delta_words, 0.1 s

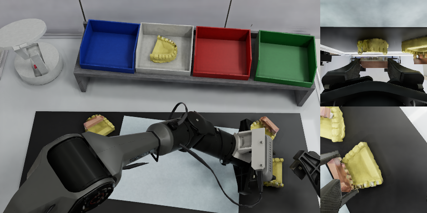R 295 659 193, -9 90 42, 73 34 -59, 76. L 232 710 239, 83 54 -13, 15 1 99, 51. Camera 770, -1 88 48, 100 1 0

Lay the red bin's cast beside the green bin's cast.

R right 2 down 1 away 1 ccw 1 tipright 1 L right 3 down 2 near 3 tipaway 0 close 11
